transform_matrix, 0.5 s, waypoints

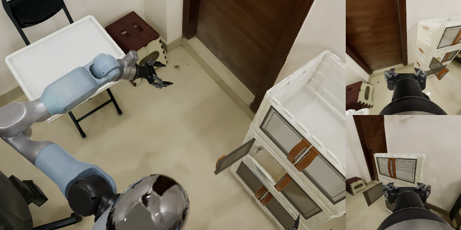R 419 -339 723, 93 24 -28, 25 -97 -1, 104. L 552 411 723, 73 -36 -59, -49 -87 -7, 89. Camera -39 -117 1831, 36 31 -88, 65 -76 0
right matrix: 0.276 0.253 0.927 0.419 0.065 -0.968 0.244 -0.339 0.959 -0.007 -0.284 0.723; gripper: 0.104
left matrix: 0.483 -0.488 0.727 0.552 -0.338 -0.870 -0.359 0.411 0.808 -0.072 -0.585 0.723; gripper: 0.089

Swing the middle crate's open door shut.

left matrix: 0.294 -0.778 0.555 0.571 -0.617 -0.598 -0.512 0.277 0.730 -0.192 -0.656 0.648; gripper: 0.033
